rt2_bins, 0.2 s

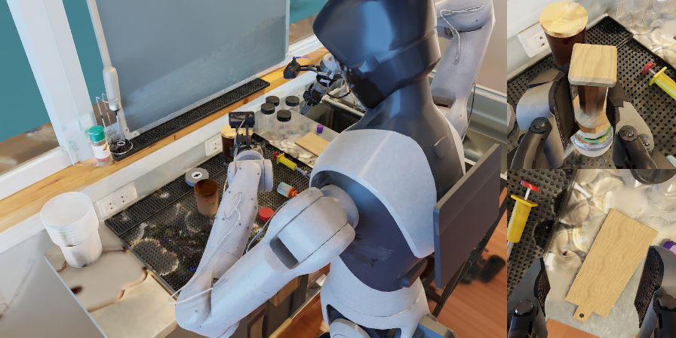R 421 -282 178, 38 18 -91, 42 -91 0, 69. L 421 -12 171, 70 -64 -31, -67 -74 2, 21. Camera -282 681 903, 54 -55 -64, -71 -70 0

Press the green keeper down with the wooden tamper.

0 128 128 128 128 128 128 107 128 128 122 127 127 128 255
